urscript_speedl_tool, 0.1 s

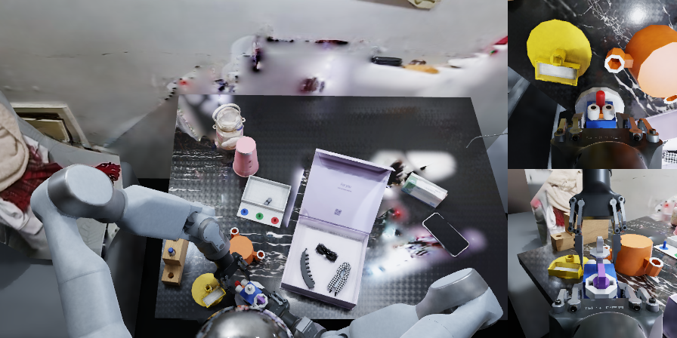R 9 1305 308, -70 39 60, 65 0 76, 48. L -18 1288 330, 37 88 -30, 65 -1 76, 52. Camera 1344, 1 87 49, 100 -1 0

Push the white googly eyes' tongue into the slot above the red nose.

speedl(in_tool([0.000, 0.000, 0.000, 0.00, 0.00, 0.00]), a=5) # right
rq_move(244) # right
speedl(in_tool([-0.011, -0.015, 0.001, 0.03, -0.03, 0.01]), a=5) # left
rq_move(115) # left
